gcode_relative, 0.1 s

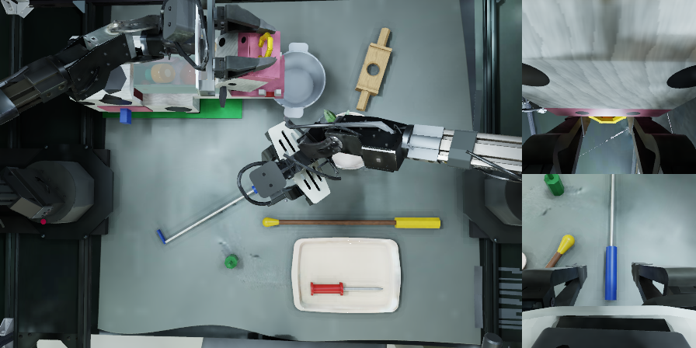R 26 17 83, -30 49 -82, 85 53 1, 48. L 224 22 269, -1 -100 -9, 100 -1 -1, 39. Camera 9 3 859, 3 5 -100, 0 -100 -5

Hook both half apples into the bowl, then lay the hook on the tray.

T1 G91 G1 X-1.2 Y2.2 Z-3.0 A0.3 B0.5 C-0.4 S47.0
T2 G91 G1 X0.0 Y0.0 Z0.0 A0.0 B0.0 C0.0 S33.1
